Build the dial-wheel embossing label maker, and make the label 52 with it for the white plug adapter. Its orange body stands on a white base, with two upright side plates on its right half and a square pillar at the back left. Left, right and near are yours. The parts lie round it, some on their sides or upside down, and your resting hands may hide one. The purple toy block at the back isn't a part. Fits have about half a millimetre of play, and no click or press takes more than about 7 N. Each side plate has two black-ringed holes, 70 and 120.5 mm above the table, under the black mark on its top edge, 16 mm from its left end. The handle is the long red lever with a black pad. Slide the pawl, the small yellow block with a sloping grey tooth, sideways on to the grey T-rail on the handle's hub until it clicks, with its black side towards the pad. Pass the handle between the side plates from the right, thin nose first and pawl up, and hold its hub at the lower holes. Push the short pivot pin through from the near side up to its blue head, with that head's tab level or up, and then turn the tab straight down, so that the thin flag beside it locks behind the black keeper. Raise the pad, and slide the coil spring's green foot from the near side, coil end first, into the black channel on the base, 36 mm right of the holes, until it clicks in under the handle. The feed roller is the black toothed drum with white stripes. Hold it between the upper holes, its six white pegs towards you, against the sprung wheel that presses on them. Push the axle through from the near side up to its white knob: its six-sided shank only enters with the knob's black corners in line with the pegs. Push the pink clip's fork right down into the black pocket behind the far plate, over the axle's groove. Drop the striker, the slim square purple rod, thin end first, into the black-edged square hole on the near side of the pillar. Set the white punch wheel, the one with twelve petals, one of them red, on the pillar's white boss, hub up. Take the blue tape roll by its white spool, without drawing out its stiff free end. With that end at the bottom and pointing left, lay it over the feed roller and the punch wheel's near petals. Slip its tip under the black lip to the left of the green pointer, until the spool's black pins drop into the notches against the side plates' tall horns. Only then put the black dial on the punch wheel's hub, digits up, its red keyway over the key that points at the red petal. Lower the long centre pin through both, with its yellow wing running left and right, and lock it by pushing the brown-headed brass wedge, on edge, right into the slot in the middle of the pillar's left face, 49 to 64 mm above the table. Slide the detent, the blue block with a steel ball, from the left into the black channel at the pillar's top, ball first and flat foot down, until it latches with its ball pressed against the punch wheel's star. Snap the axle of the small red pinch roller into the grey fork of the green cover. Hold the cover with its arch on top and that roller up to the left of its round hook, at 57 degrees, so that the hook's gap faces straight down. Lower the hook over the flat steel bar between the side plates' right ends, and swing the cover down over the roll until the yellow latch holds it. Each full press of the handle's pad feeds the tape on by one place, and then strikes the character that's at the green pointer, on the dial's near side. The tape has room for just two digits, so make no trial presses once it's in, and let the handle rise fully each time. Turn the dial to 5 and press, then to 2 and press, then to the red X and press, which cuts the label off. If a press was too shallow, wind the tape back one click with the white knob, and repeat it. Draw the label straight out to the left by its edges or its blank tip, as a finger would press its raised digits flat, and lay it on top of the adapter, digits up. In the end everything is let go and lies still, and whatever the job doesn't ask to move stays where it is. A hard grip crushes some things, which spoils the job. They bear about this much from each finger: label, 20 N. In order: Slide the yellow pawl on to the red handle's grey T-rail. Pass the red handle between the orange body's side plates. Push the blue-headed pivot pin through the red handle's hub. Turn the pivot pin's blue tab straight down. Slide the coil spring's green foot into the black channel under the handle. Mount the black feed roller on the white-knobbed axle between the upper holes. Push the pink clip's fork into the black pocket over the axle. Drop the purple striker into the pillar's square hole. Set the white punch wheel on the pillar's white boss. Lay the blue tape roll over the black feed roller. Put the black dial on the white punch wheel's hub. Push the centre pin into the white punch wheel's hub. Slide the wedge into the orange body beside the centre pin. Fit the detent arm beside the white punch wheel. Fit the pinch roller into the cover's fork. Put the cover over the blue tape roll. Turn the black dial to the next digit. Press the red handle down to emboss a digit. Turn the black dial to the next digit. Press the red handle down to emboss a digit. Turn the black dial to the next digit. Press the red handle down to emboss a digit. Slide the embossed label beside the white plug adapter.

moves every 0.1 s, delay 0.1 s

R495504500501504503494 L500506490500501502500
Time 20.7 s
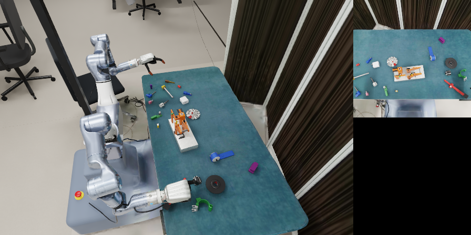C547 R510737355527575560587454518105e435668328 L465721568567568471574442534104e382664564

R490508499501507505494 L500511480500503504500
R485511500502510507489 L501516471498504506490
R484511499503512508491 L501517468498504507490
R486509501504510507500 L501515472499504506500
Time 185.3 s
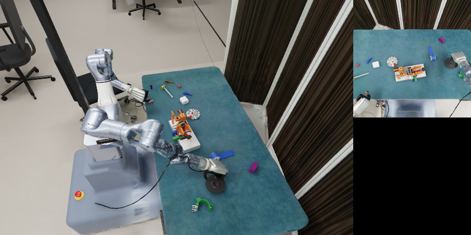C547 R543757377475596509593521531057e474651363 L445769544553571546566499425028e385686560

R496497488
R497497490
R497497491
R497498491
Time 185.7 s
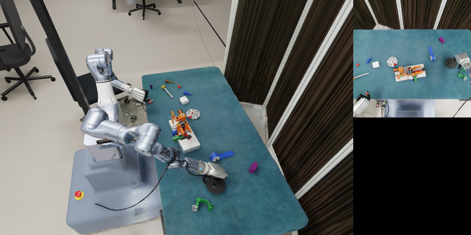C547 R542756373475596509593521532057e472650359 L445769544553571546566499425028e385686560

R498498492
R498498493
R498498493
R497498493
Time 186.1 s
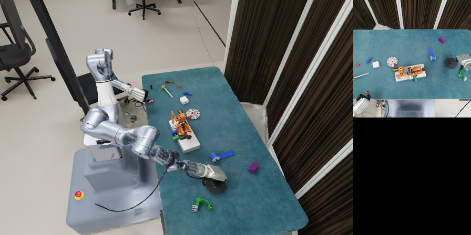C547 R541755370475596509593521531057e471650356 L445769544553571546566499425028e385686560

R498498495
R499499498
hold
hold
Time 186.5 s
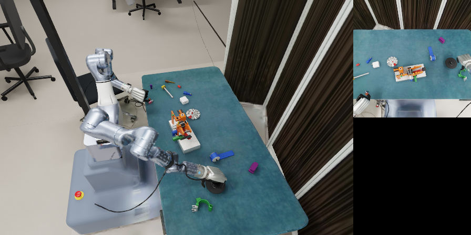C547 R540755368475596510593521531057e470649355 L445769544553571546566499425028e385687559

hold
L501509496
L502517493
L501514494
L502511498
L503511501
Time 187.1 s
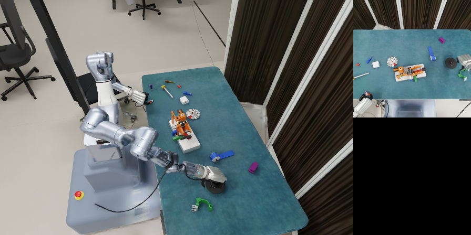C547 R540755368475596510593521531057e470649355 L446775541553572546566499425028e385691557

L503511500
L502507500
L502506501
L503506503
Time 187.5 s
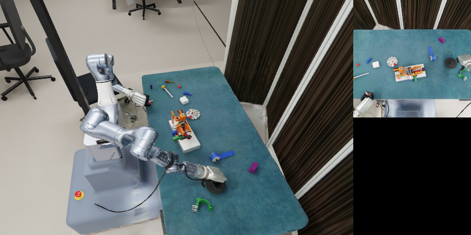C547 R540755368475596510593521531057e470649355 L446778541553572546566499425028e385695555

L503507502
L503506502
L502504502
L502501502501500500489
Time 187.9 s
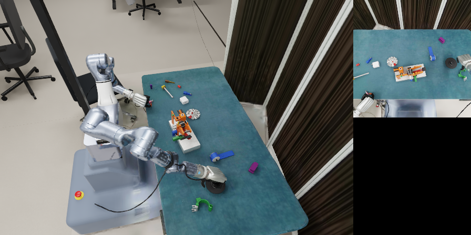C547 R540755368475596510593521531057e470649355 L447781541553572546566500425028e385697554

L501500501500500500489
hold
hold
hold
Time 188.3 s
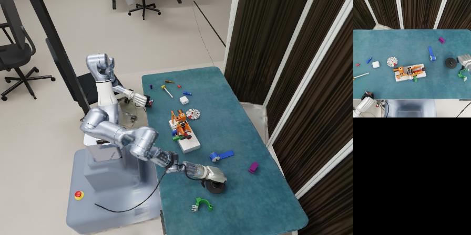C547 R540755368475596510593521531057e470649355 L447781542553572546566499425023e385698553

hold
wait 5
L500500500500500500480
L500500500500500500480
L500500500500500500492
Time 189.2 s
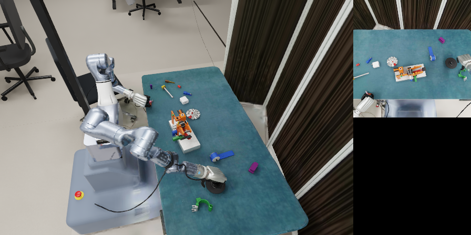C547 R540755368475596510593521531057e470649355 L447781542553572546566500425013e386696554

L500500500500500500492
L500500500500500500492
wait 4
L501486499
L503472498499499500492
L512472490493495502492
L520478481487492504492
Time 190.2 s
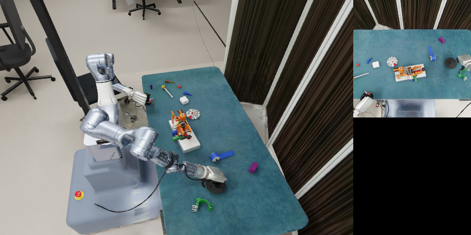C547 R540755368475596510593521531057e470649355 L449773539551574544568496427013e387690558

L523482478486491504492
L522485480487491504492
L515491486491494503492
L515491486491494503492
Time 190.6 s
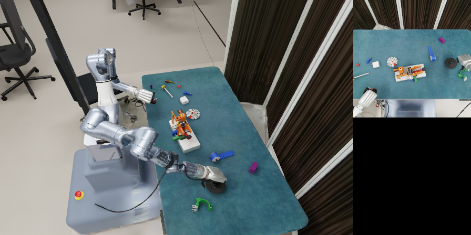C547 R540755368475596510593521531057e470649355 L458766530543583534576486437013e390685561

L519488481488492504492
L516489484491495502492
L515491486491494503492
L518489481488492504492
